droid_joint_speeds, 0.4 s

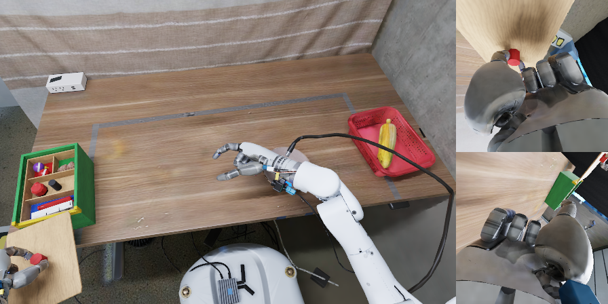R joints -68 -13 -12 -127 -21 -22 39, 444 40 175, -12 87 -48, -97 1 26, 70, tips -59 -123 235, -55 -206 235, -20 -142 134, 1 -143 131, 21 -149 124. L joints 109 11 -43 -147 43 28 -36, 288 511 151, 21 -11 -97, 49 87 1, 24, tips -64 149 218, -64 182 219, -32 149 122, -11 150 120, 9 156 113. Camera 68 86 850, 53 -10 -84, -18 -98 0

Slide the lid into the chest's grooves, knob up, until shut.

[0.00, 0.00, 0.00, 0.00, 0.00, 0.00, 0.00, 0.24, 0.000, 0.000, 0.000, 0.000, 0.000, 0.000, 0.000, 0.000, 0.000, 0.000, 0.000, 0.000, 0.000, 0.000, 0.000, -0.06, 0.03, 0.12, 0.05, 0.09, 0.05, 0.03, 1.00, 0.000, 0.000, 0.000, 0.000, 0.000, 0.000, 0.000, 0.000, 0.000, 0.000, 0.000, 0.000, 0.000, 0.000, 0.000]
